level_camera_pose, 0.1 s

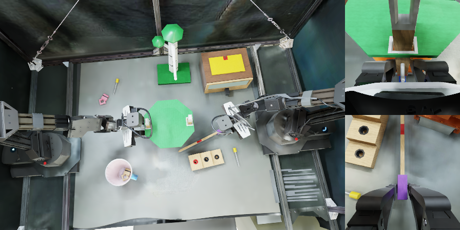R 192 984 225, -44 87 -21, -44 -1 90, 15. L -103 922 221, 79 61 6, 9 -1 -100, 20. Camera 1019, -1 96 28, 100 1 0
R548746306456587479456499590015 L474731305579561506509499400020

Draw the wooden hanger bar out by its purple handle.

R549747306456587478457501590000 L474731305579561506509499400000
